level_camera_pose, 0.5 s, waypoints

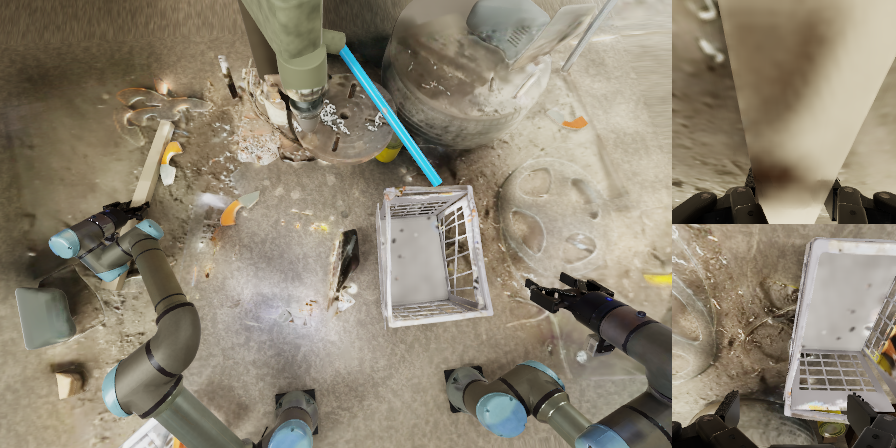R 542 677 13, -7 87 49, -99 0 -14, 87. L -689 1089 302, 12 77 63, -98 0 19, 50. Camera 1113, 5 98 21, 100 -6 0
R636669253493587549401500486087 L328772325512577563402500519050

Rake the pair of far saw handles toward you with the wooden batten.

L335772321518577562404500528009
